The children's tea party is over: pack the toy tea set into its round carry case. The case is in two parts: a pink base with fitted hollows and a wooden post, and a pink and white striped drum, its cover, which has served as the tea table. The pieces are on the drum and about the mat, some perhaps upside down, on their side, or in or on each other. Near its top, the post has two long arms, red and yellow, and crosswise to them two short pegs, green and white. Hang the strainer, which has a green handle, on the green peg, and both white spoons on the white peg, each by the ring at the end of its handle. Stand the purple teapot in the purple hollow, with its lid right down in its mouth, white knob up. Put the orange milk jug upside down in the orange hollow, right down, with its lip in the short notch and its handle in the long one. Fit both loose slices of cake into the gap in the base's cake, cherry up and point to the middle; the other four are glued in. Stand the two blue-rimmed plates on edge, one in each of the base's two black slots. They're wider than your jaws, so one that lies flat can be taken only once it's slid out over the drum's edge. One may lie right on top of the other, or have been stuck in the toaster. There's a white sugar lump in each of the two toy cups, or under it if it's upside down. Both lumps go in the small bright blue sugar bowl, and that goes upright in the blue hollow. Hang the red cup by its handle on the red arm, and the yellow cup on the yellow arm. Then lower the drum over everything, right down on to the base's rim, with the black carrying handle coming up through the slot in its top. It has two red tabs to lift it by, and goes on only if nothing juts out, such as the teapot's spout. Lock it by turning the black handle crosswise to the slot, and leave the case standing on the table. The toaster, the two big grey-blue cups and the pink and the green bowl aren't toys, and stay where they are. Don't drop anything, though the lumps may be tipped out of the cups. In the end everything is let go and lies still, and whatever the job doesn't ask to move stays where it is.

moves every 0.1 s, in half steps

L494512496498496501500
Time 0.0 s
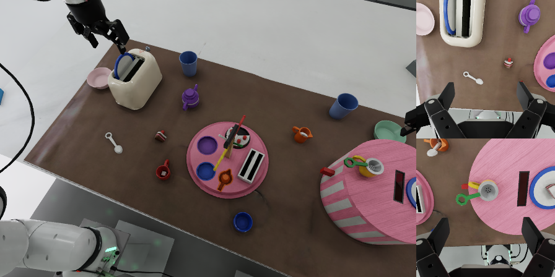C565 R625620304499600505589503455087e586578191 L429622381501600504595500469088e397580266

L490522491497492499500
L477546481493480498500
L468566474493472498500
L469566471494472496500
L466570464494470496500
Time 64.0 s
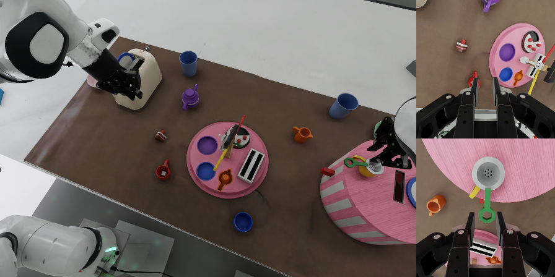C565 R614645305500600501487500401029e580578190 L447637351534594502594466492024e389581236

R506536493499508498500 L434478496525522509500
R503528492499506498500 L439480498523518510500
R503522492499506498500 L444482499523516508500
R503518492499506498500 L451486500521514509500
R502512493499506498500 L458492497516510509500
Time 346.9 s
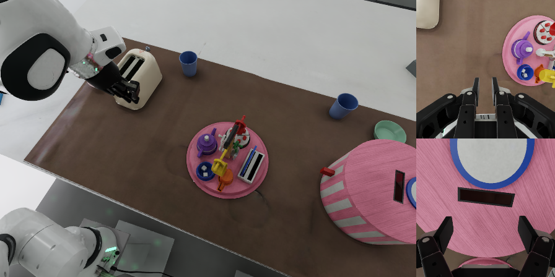C565 R646652289499600504468503405080e589577183 L446635347522597513594482471021e379583231

R522526496493524498500 L443474520502500484500
R519522495493518498500 L456476515503502486500
R514534497495514498500 L468478511501502487500
R511540500497508497500 L481480505502502488500
R507546502499506496500 L487480505500502489500
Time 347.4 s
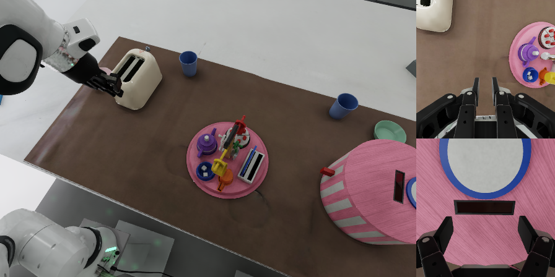C565 R649657289499600500461499408080e590578186 L435633351526595516594479472021e377584229

R504546500500506496500 L491482504500504489500
R503542497501506497500 L494482502501504491500
R500536496 L502484499501504491500
R500530496 L508484499499504492500
R499526496 L512484497499504492500
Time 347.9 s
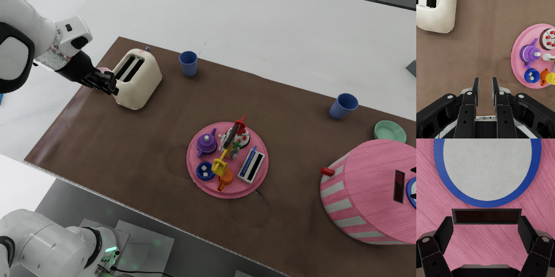C565 R649664289499600499460499409080e590578188 L432632352526595516594479473021e377584228

R499526496 L514486497499504492500
R499526496 L514486497499504492500
R499524496 L514486497499504492500
R499520496 L512486497500504494500
R499514496 L508488499
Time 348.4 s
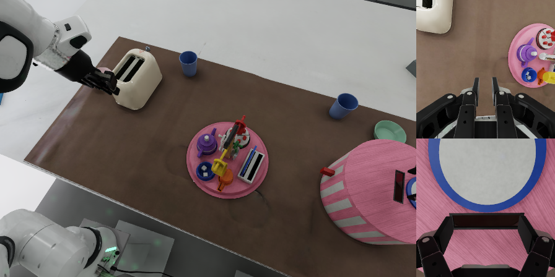C565 R650666289499600499460499409080e590578188 L434632352529594516593476471021e377584228

R497510497 L504490499
R497508497 L502494499
R497508497
R497506497
R496502495
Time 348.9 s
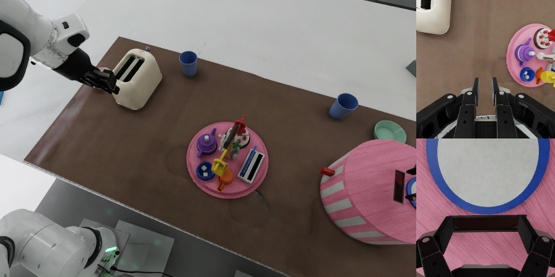C565 R650668289499600500458500409080e590578188 L434630351530594516592475471021e377584228

R496498495
R496496495
R496494495
R496494495
R499496496
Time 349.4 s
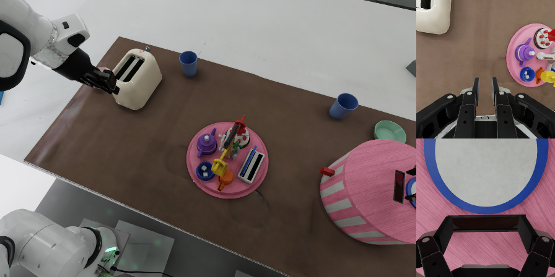C565 R649668289499600500458500409080e590578187 L434630351530594515592475471021e377584228

hold
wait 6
R501504502
R501508502
R501512502
R501516502
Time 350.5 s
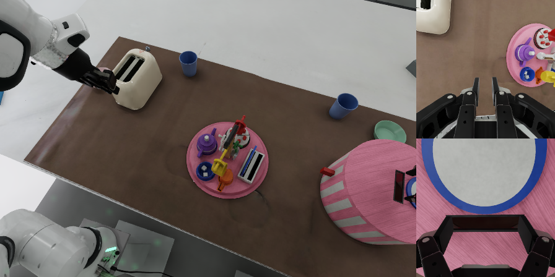C565 R649668289500600501458500409080e590578187 L434630351530594515592475471021e377584228

R501518502
R503518501
R503516503
R503516503
R504516505
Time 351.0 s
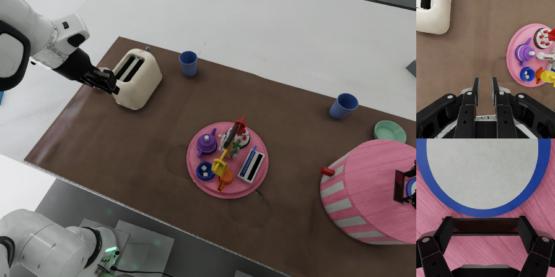C565 R649671288500600501458501409080e590578187 L434630351530594515592475471021e377584228

R504516505
R504518505
R504518505
R504520505
R507520506
